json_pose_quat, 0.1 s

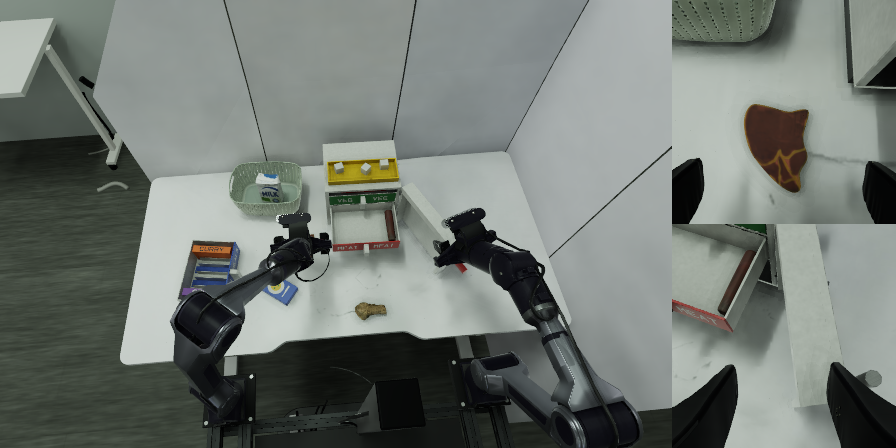R 280 -235 232, 63 24 -74, 36 -93 0, 51. L 369 109 98, 56 -1 -83, 0 -100 1, 91. Camera -99 32 1038, 48 -1 -88, -7 -100 -2
{"right": {"position": [0.280, -0.235, 0.232], "rotation": [0.066, -0.917, -0.174, -0.354], "gripper": 0.051}, "left": {"position": [0.369, 0.109, 0.098], "rotation": [0.005, 0.957, 0.002, 0.291], "gripper": 0.091}}

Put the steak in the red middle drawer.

{"right": {"rotation": [0.066, -0.916, -0.173, -0.355], "gripper": 0.050}, "left": {"position": [0.391, 0.114, 0.042], "rotation": [0.006, 0.958, -0.016, 0.286], "gripper": 0.087}}
